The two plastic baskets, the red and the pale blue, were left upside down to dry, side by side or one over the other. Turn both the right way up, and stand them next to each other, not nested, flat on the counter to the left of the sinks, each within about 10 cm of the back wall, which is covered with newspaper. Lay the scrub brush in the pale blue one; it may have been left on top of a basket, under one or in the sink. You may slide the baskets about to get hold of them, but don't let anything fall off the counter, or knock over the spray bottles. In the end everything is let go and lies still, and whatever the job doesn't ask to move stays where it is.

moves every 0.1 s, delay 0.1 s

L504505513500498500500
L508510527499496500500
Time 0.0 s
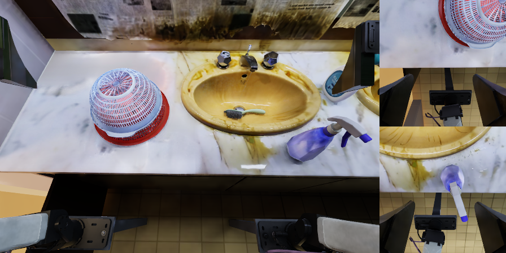C563 R587568306500589546600501497087 L411565310502588548600498499087

L511514540499493500500
L507510533500494501500
L506506534503492502500
L506503535505490502500
L509505543505490502500
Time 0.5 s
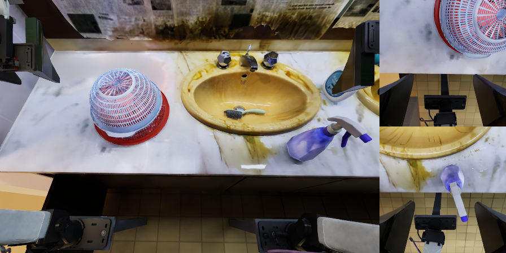C563 R587568306500589546600501497087 L415572320501590543600497503087

L506505535504492501500
L506508535504491502500
L507507536505490502500
L511509543505490502500
L507506535504492502500
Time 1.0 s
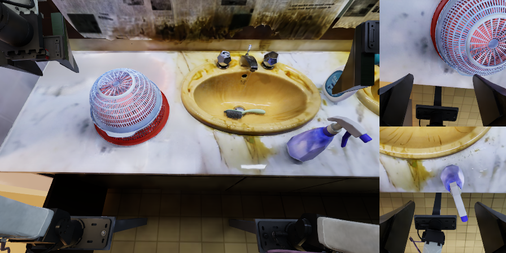C563 R587568306500589546600501497087 L419577331497590544599498510087

L507508534504491502500
L507509535504490502500
L511511541505490502500
L508509533504492502500
L508512532504491502500
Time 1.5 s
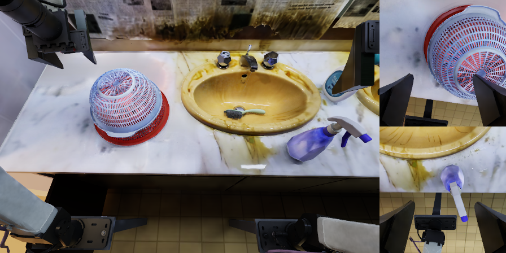C563 R587568306500589546600501497087 L424584346492589544598499518087

L508511534505491502500
L510512539506490502500
L508511532505492502500
L506512527504492502500
L504508523504493502500
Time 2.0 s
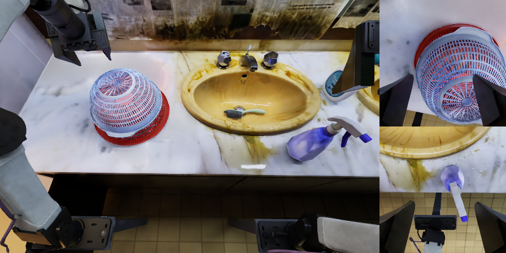C563 R587568306500589546600501497087 L429591356488589545597500525087

L505505523505493502500
L505506521504494502500
L504506517503495502500
L503505515503495502500
L502504513503496502500
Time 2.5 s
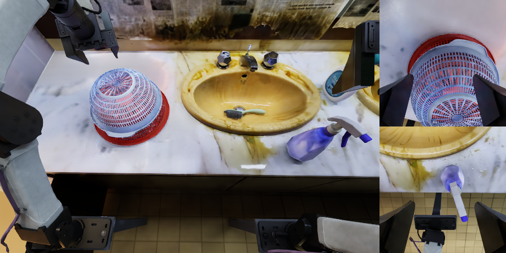C563 R587568306500589546600501497087 L431594362486588546595500530087

L502504513503496502500
L503504514503496502500
L503504514503496502500
L502503511503497502500
L500502507502497502500
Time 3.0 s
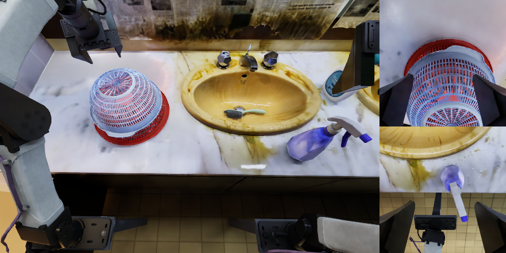C563 R587568306500589546600501497087 L432596365484587547595500533087

L499500506502498502500
L500500505502498502500
L500500505502498502500
L499500505
L500500505
L500500505
L500500505
L500500505
L500500505
L500500505
L500500505
L500500505
L500500505
L500500505
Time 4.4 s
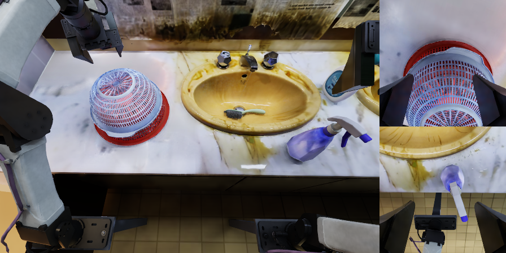C563 R587568306500589546600501497087 L432596366483587547594500534087

L500500504
L500501504
L500501504
L500501504
L500501503
L500501503
L500501503
L500501503
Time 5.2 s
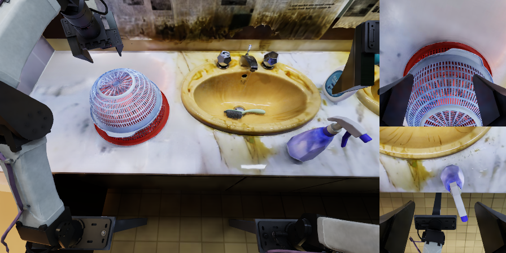C563 R587568306500589546600501497087 L432596366482586548594500534087

L500501502
L500501502
L500501502
L500501502
L503515503496501499500
L506530503493502498500
L509543503489503496500
L511549500487504495500
L515539487488504494500
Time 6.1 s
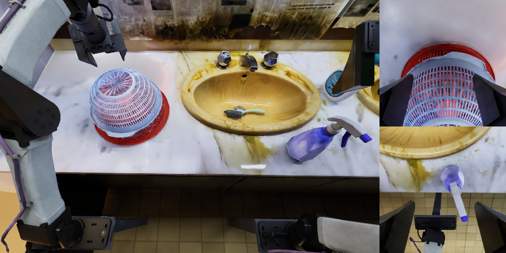C563 R587568306500589546600501497087 L432604368482589543594502534087

L518525474491504495500
L519510462494503495500
L522492456499503495500
L519479466502502495500
L518476469504501495500
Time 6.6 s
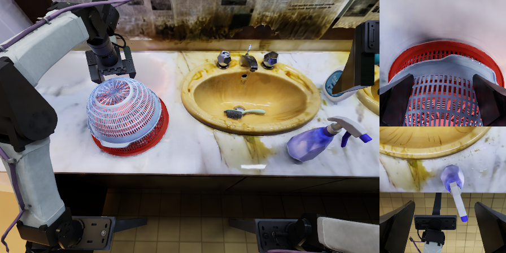C563 R587568306500589546600501497087 L437618357484594529595506531087

L517481467503500495500
L513489467501500496500
L515490463500500496500
L517489461501500496500
L513489465500499496500
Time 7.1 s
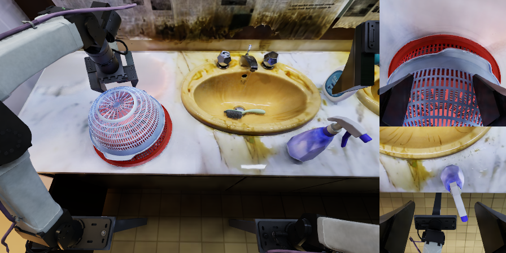C563 R587568306500589546600501497087 L441615346486594531595504530087

L514488462500500497500
L514490460499499497500
L512492455499499497500
L512491457
L505473476500499498460
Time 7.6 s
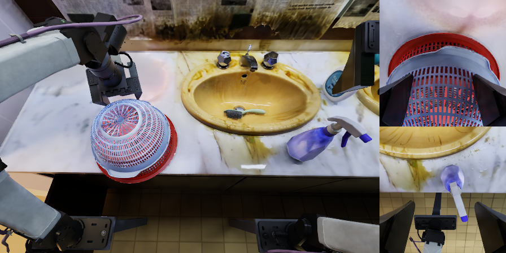C563 R587568306500589546600501497087 L447614332488594531596502529087

L500456493501499499460
L505445492504503505462
L512444481506508511487
L518458461504512517492
L519462451504513521500
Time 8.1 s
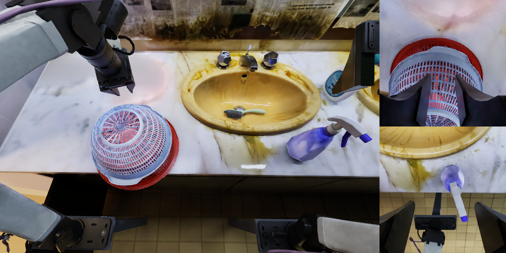C563 R587568306500589546600501497087 L454599332489591541597501524035

L512463451507511521500
L506465454509509521500
L497472464507506517500
L494479463507506518500
L494483461507507519500
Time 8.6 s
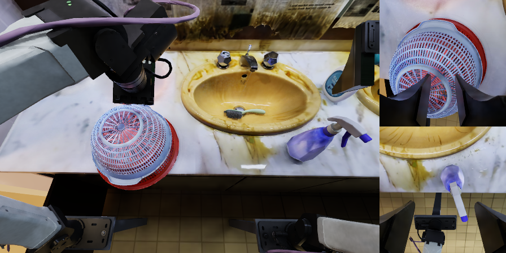C563 R587568306500589546600501497087 L467591316480584551598520505035

L490486466506505517500
L492489461506507518500
L489492460508507520500
L484492468506505517500
L485494466508507518500
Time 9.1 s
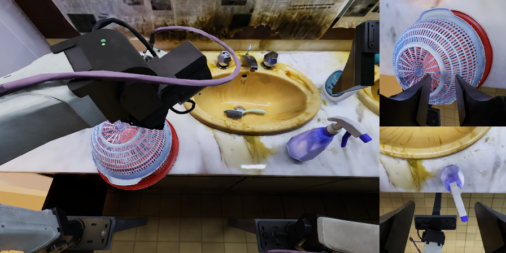C563 R587568306500589546600501497087 L474590303475575561593536494035

L483495465509509519500
L481500460511511522500
L483503457511514522500
L479506462512514522500
L476507467513513522500
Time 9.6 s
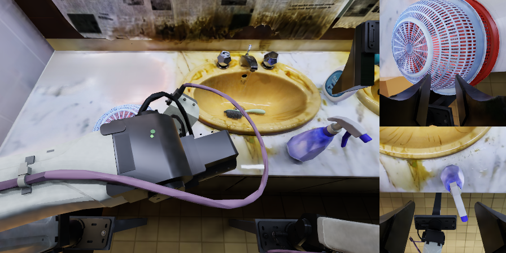C563 R587568306500589546600501497087 L476595287473564572582555482035

L475509471514514521500
L476510473514514521500
L475514476514514522500
L476516478514515523500
L475519481514515526500
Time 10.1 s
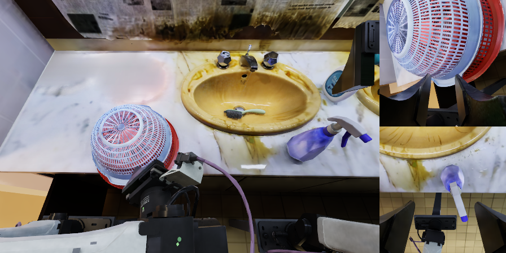C563 R587568306500589546600501497087 L473605273479549584565572474035

L476518483515515526500
L475515487516514525500
L474513490516514525500
L472508494517514525500
L472504497517513524500
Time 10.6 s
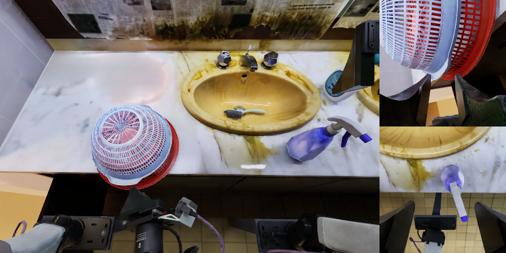C563 R587568306500589546600501497087 L467619263487532594540588475035

L478496501514510519500
L480492504514509518500
L481489506513508517500
L480489506514508519500
L484487506512507517500
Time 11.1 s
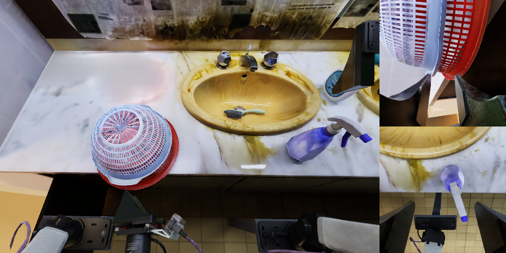C563 R587568306500589546600501497087 L461626262495518598524596484035

L487485506511506516500
L488483507510506516500
L487482507511506517500
L486482507511506517500
L487483506511506517500
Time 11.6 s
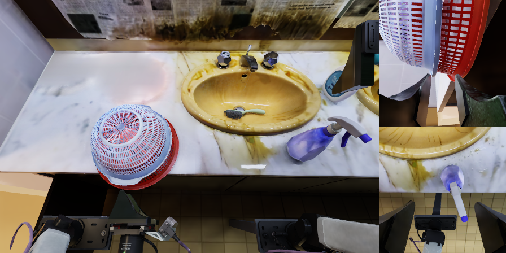C563 R587568306500589546600501497087 L457627263500509600515598491035

L490482505510505515500
L492481504508503513500
L495481504507502511500
L495480503506501511500
L495480503506501512500
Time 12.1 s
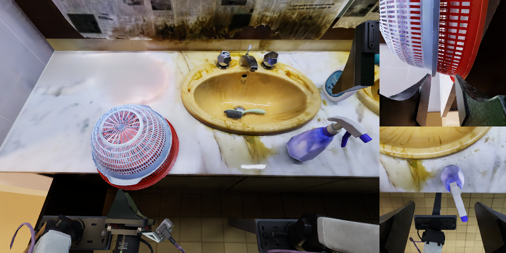C563 R587568306500589546600501497087 L456628264504505600512599494035

L494480503506501512500
L495480503506501512500
L494480503506501513500
L494480503506501513500
L494480503506501513500
L494480503506501513500
L494480503506501513500
L495481503506500512500
L498482502505500510500
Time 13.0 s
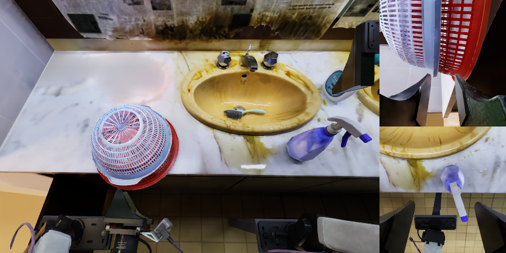C563 R587568306500589546600501497087 L455627264504504600509599495035

L499485501504500509500
L499487501504500507500
L499488501504500507500
L499488501504500507500
L499488501503499507500
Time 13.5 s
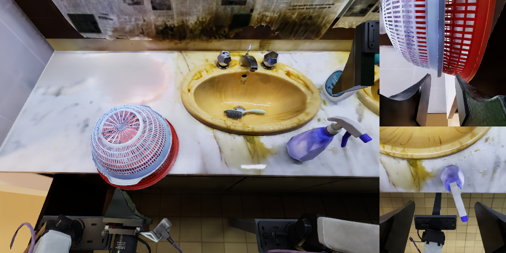C563 R587568306500589546600501497087 L454626264505503600507600497035

L499488501503499506500
L499488501503499506500
L499488501503499506500
L499489501503499506500
L499489501503499506500
L499490500503500506500
L499491500502500505500
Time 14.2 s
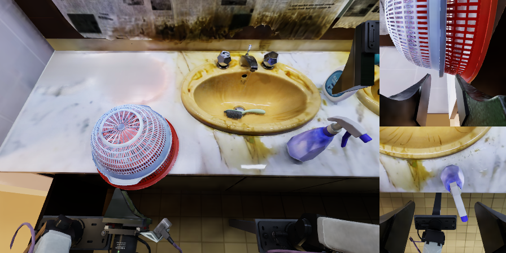C563 R587568306500589546600501497087 L454625265505502600505600498035

L499491500502500505500
L499491500502499505500
L500493511502498504495
L501494521502497505495
L501494525502498504484
L501494524502499504487
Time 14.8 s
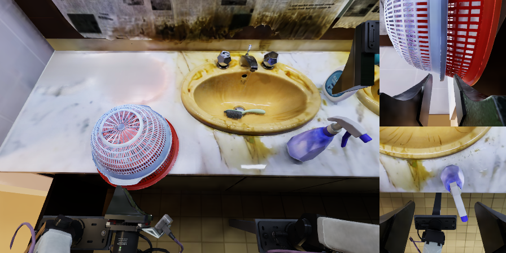C563 R587568306500589546600501497087 L455625268503502600505600498029

L503495515501502504474
L503496508501502503482
L502497503501502503492
L501497502501501502493
L501497502501501502493
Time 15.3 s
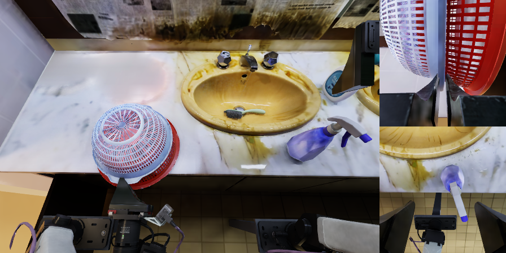C563 R587568306500589546600501497087 L455624272502501600503600499008

L501482503498500503493
L501467505495500503493
L500454506492500503493
L500450506490500503493
L500466505494500507493
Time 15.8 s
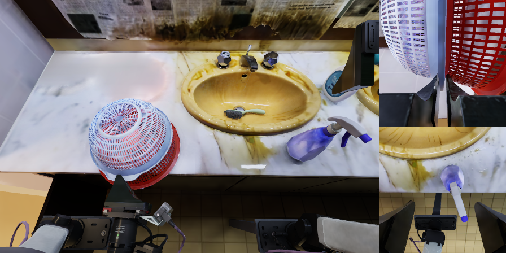C563 R587568306500589546600501497087 L455615273503507600508599493008

L500482503497501510493
L501494502500501510493
L501496502500500506493
L501497502500500503493
L501497502
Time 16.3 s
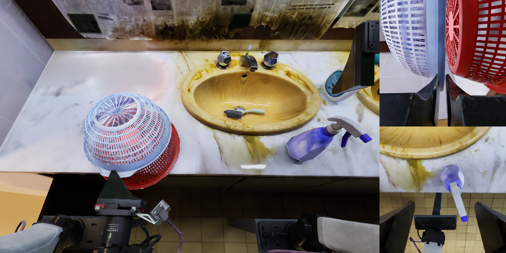C563 R587568306500589546600501497087 L455609274503511599501599489008

L501498502
L501498502
L501498502
L501498502
L501498502
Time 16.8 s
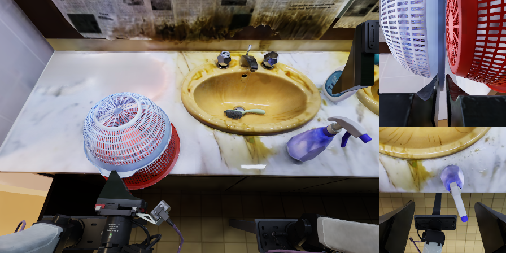C563 R587568306500589546600501497087 L455609274503511599500599489008

L501498501
L502498501
L502498500
L502498500
L502498500
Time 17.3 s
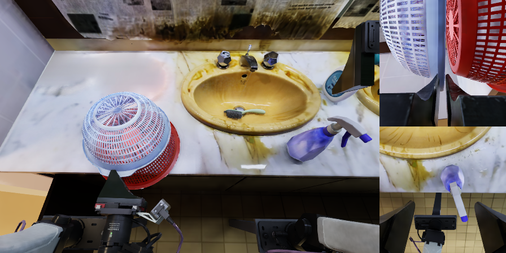C563 R587568306500589546600501497087 L454609274502511599499599489008

L502498500
L502498500
L502498500
L502498500
L502498500
L502498500
L502499500
L502499500
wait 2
R496509511500506501460 L497491505499498494493
